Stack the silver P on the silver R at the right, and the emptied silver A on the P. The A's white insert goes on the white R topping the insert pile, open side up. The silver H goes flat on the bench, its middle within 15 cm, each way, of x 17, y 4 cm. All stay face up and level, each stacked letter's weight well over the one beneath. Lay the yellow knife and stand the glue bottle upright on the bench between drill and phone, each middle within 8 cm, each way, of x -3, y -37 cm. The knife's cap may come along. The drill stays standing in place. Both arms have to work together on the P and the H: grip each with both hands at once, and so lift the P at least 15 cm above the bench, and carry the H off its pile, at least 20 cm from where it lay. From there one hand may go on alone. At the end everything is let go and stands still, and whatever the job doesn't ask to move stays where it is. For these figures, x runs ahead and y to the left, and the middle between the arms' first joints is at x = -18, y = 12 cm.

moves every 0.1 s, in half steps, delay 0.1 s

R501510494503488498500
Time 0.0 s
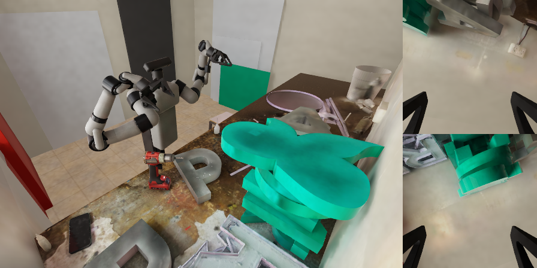C535 R463589440578540453561465571090e377638442 L538575535577538448541533585090e496625611

R504518488504478495500 L499496503
R507526481507470493500 L499496503
R509528482507466493500 L499496503
R514530481509464492500 L499496503
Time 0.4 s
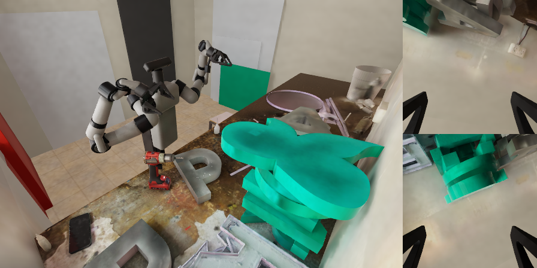C535 R465593439587539469546461580090e378643443 L538575535577538448541533585090e496625611

R520530484506464491500 L499496503e513506494
R530532484506464491500e511516495 Le513506494
R535528488506464491500e517510486 L493492504
R547530490506466494500 L493518507497506502500
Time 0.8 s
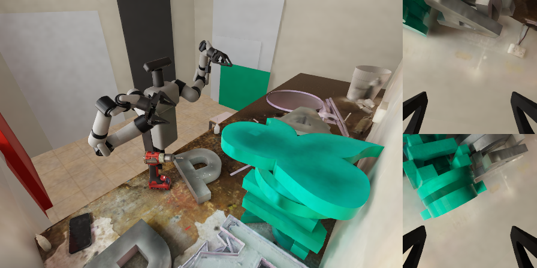C535 R470600435594535496521454586090e380648443 L538575535577537448542532585090e497626611

R554528495504466495500 L497546509494514509500
R557524503502468496500 L493562512489520509500
R559522506501472497500 L494570509491524511500
R560520510500476500500 L496574505492526513500
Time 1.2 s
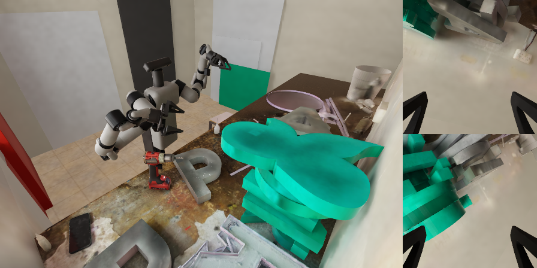C535 R482608433593533520500449586090e388649437 L536583538571537440548538579090e492634612

R559518513499476503500e535478467 L496574501490526514500
R559518516498478508500e531462464 L497574495490526514500
R561522515497480514500 L499572491492526513500
R561518515497482514500 L502570484493526514500
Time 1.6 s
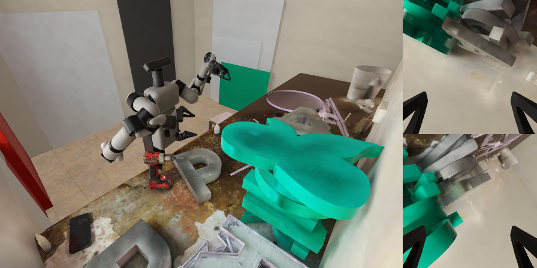C535 R495614436586536536488447584090e396645430 L536598538556540427556547568090e485645611

R559516516496482515500 L500568478495526513500
R554518519493484519500 L502566470495526513500
R551518519493484522500e532414469 L501562466495526513500
R547516519494486523500e531408474 L501558458496526512500
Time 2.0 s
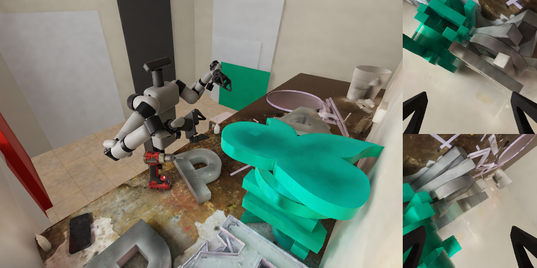C535 R507621440575548546484445582090e405635424 L538613535539543419560555558090e483651610

R543514514492492524500 L500550454497526509500
R538514518490494524500 L499548448498526508500
R537516516488496525500 L498542446498524508500e529506485
R531520520490496528500 L497540442497524507500e532504486
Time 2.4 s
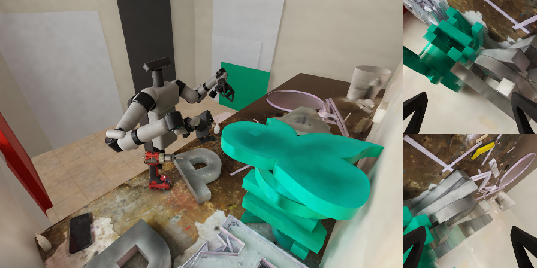C535 R515627445560562550490444582090e413620420 L540626529523546414562561549090e487654607

R528520520490498528500 L498540439500524507500
R520518523488502529500 L493536435503524505500
R515522522488504532500e539416519 L491530433502524503500
R505522518486510533500 L490530432503524501500
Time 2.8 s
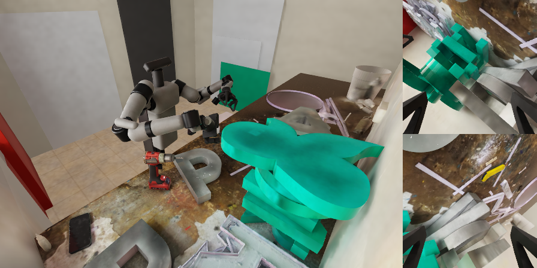C535 R519635449543577547503447585090e423607422 L542637519509549414563564543090e492655605

R502518513484514530500 L490526432503522501500
R492518513485516527500 L485522431504522499500
R485524510486520529500 L484520429503522498500
R476528507486522529500 L482520430507522496500
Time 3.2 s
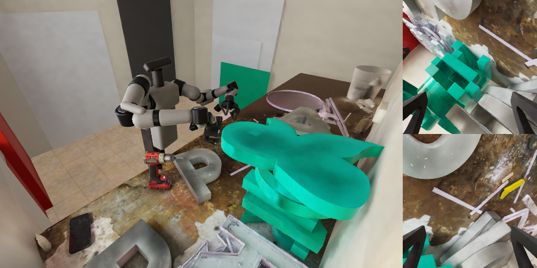C535 R518642453527589537523456587090e427593426 L542648508498555417565564541090e499655600

R475524505483522526500 L479520430508522494500e547478473
R467526505482524524500 L476518432512522492500e548468478
R461530507482526524500 L473520434513520491500
R455532501484528523500e470486506 L466520436515520487500
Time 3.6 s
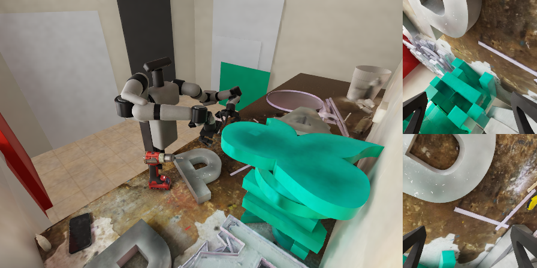C535 R512649455514596525545472584090e425586430 L539657498489563423571559539090e507652595

R450534497483528521500e466492503 L465522437519520485500
R446540498483528518500 L462518444522518483500e548452470
R441546499483530518500 L463514448521516481500e545448470
R447536497485528513500 L463514455523516480500
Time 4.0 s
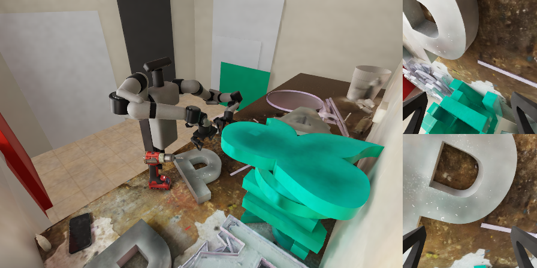C535 R502658456503599513565488575090e420584431 L534666488486575436578549540090e514647590

R452530496484524508500 L459512457521514481500
R453532495484520506500 L462506461518512481500
R455532494484518506500 L461504464517512482500
R462528494487516502500 L459502465516510484500
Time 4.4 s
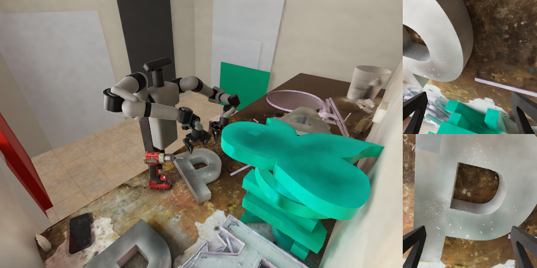C535 R492665457498600503577499563090e413582433 L528673484491586450584533542090e520640585

R465526495488514501500e471504500 L460502466514510486500
R468524495489514498500e472506502 L460498469513510487500
R469526497492512498500 L458498470513508487500
R467528498492510498500 L459496472511506488500
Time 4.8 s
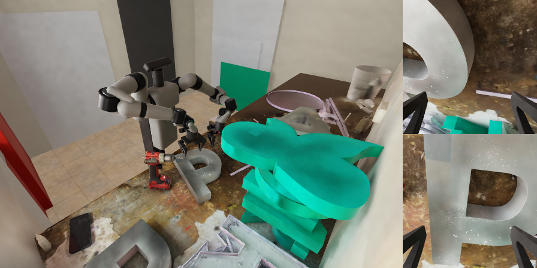C535 R486670456498600495583505555090e408582434 L523678480497592462587521545090e523637579

R477522498492510496500 L461496474511508491500
R478520500492508496500 L463496477511508491500
R482518498492506496500 L463494477508506490500
R488510501495504496500 L469488480503508493500
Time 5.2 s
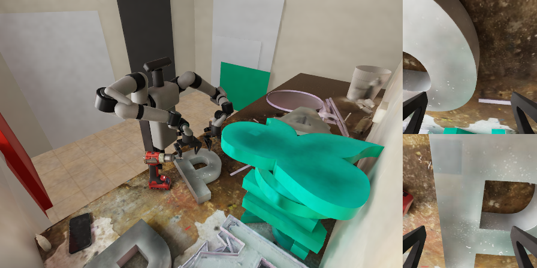C535 R480676456499599490587506549090e405582434 L520681478502595470587513547090e524635574

R492508498497502495500 L470488484504508495500
R492508498497502495500 L471492486506506494500
R489510498496504498500e498488511 L467492483504508492500
R497504499e502484511 L474488486503508493500
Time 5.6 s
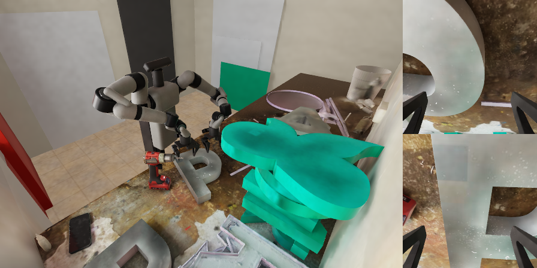C535 R478679456500599488588506547090e404582435 L517682476504596474587510548090e525635571

R501502497497500495500 L478486488499508496500e508472487
R499504498496502493500 L482484491499508496500e508470490
R490508499 L482484491499508496500
R494504502498502497500 L482488495501508497500
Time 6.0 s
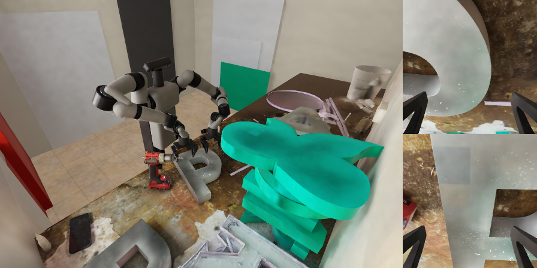C535 R477680456502599486589505546090e404581436 L516682475505596474587509548090e525633570

L481490496501508497500
Re502490506 L487488495
Re502490506 L491494497
R502498496 L493496497
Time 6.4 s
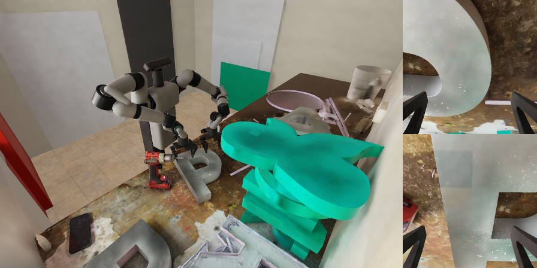C535 R476681456503599485589504545090e404581436 L515681475506597475588507546090e526632570

L496496498
L496498498
hold
hold
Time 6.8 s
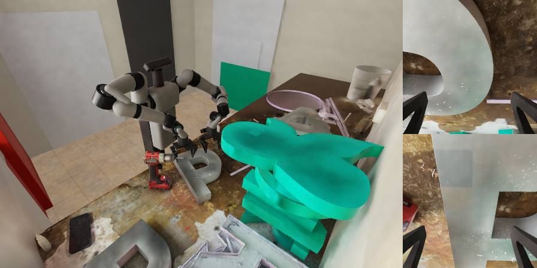C535 R476681455503599485589504545090e404580437 L515681475506596474589507546090e526631569

hold
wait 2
R500506500499500498500 L501504497503500501500
R500510500498500497500 L501506494507500500500
R501514502 L502508492507500500500
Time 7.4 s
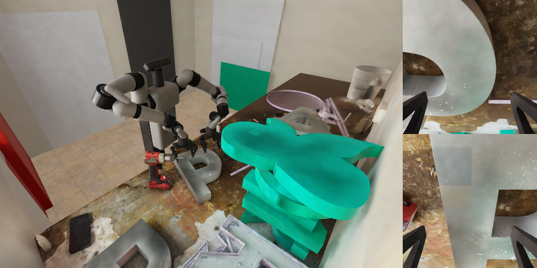C535 R476681455504599484590503544090e404580437 L514681474505597475589507545090e526632568

R501514502498498497500 L504508492506500498500
R501514502 L500510493507500500500
R497516502 L502510492507500500500e505476479
R501514502499498498500e516496502 L504508492506500498500e507474481
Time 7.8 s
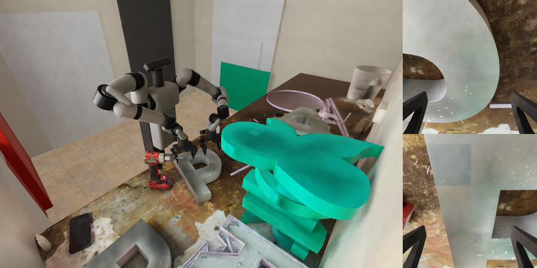C535 R477683454507598482589502545090e405581436 L514683473506598481589504545090e527631564

R500516500e516496502 L506504491504500499500
R500510500 L503508491
R506508498 L499512496504500502500
R502512499 L501512497e501492490
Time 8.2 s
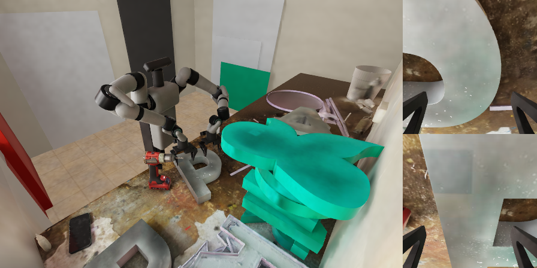C535 R477686454507598482589502545090e407581436 L514685471506598483589502546090e527628561

R502514499 L503514498e502490492
R498516501 L504510495
R498516501 L502510496
R498516501 L501514497
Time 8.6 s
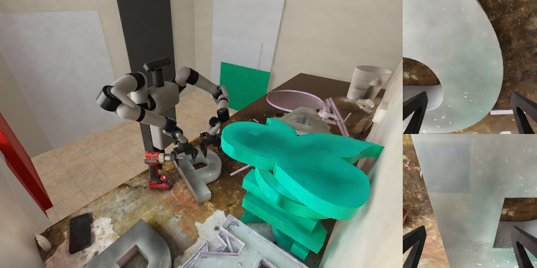C535 R477688453508598481589502545090e409581435 L515687471507599485589501545090e527627560

R500516500 L501516497
R498516501 L499518498
R498516501 L497516499
R498516501 L499514498
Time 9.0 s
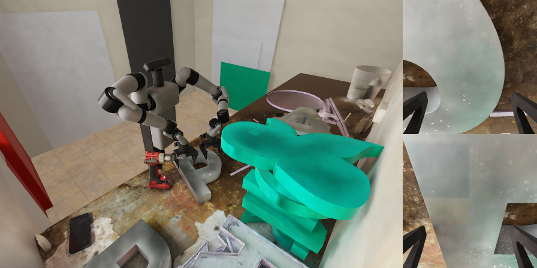C535 R478690453508598481589502545090e411583434 L515689470507599485589501546090e527629559

R498516501 L499516498
R498514501 L499516498
R498516501 L499516498
R500516500 L499516498
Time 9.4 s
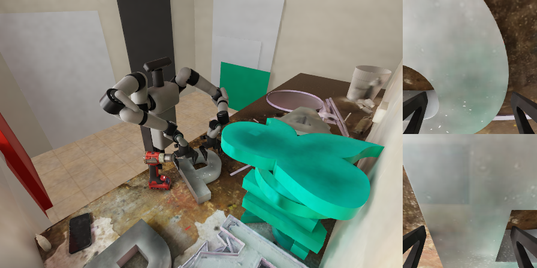C535 R478693452508598481589502545090e412584434 L515691470507599485589501546090e527630559

R498516501 L499516498
R498516501 L499516498
R498516501 L499516498
R498516501 L499514498
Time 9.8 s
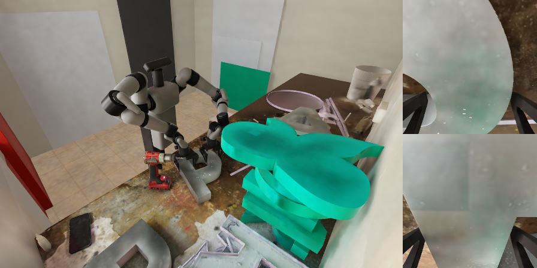C535 R478695452508598481589502545090e414585433 L515694469507599485589501546090e526632558

R497510502 L499514498
R497506502 L502516499
R499502503e494510494 L502516499
R499502503e492510496 L499510498
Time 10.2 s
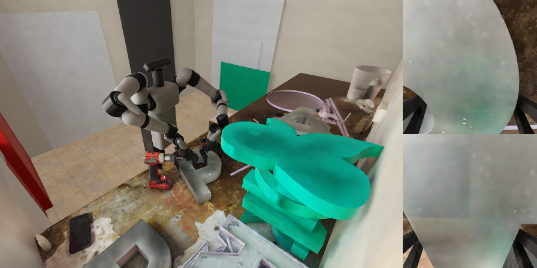C535 R478697452508598481589501545090e415586432 L515696469507599485589501546090e526634558

R496502505 L497504499
R493502504
R495502503
R497502502
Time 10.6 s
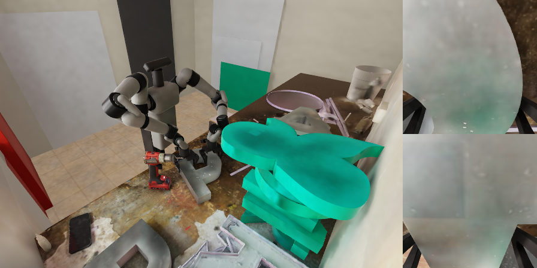C535 R479697452508598482589501545090e414587432 L515697469507599485589501546090e526634558

hold
hold
hold
hold
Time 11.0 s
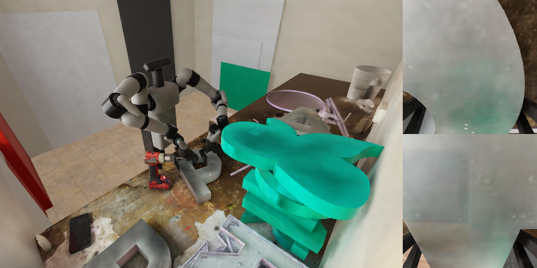C535 R478697452508598482589501545090e414588432 L515697469506599485589502546090e526635558

hold
hold
R500500500499500498460 L502500499502500499460
R500500500499500498460 L502500499502500499460
R500500500502502499460 L500498500500500500460
